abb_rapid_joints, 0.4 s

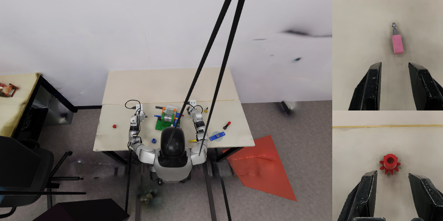R joints -53 -27 13 24 49 56 -21, 442 -157 53, 71 4 -70, 5 -100 0, 33. L joints -43 41 0 12 -67 72 36, 386 244 54, 61 10 -79, 15 -99 -1, 27. Camera -179 24 1119, 49 2 -87, 1 -100 -1
T_ROB_R: MoveAbsJ [-53.3,-27.0,13.0,24.0,49.1,56.0,-21.4], vmax, fine, tool0;
T_ROB_R: g_MoveTo 32.9;
T_ROB_L: MoveAbsJ [-43.5,40.6,0.3,12.1,-66.9,71.9,36.3], vmax, fine, tool0;
T_ROB_L: g_MoveTo 26.8;

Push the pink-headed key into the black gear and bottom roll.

T_ROB_R: g_MoveTo 32.5;
T_ROB_L: MoveAbsJ [-47.3,34.3,1.2,18.9,-66.1,68.3,43.8], vmax, fine, tool0;
T_ROB_L: g_MoveTo 25.9;
